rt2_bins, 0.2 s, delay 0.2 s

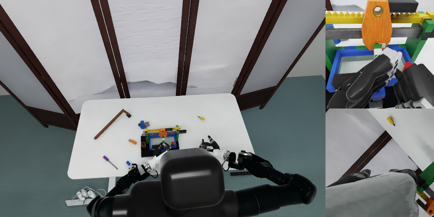R 386 -224 157, 99 4 -16, -14 70 -70, 35, tips -18 137 187, -13 184 188, -25 143 149, -46 148 144, -68 151 138. L 399 22 85, 92 -10 -38, -9 -99 6, 12, tips 45 122 188, 46 177 194, 49 130 148, 69 134 140, 89 138 129. Camera -104 41 1182, 57 -2 -82, -4 -100 -1

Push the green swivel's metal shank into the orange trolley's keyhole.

0 128 128 128 128 128 128 149 128 128 128 128 128 128 128 128 128 128 128 128 128 128 128 128 128 129 129 132 127 255 128 128 128 128 128 128 128 128 128 128 128 128 128 128 128
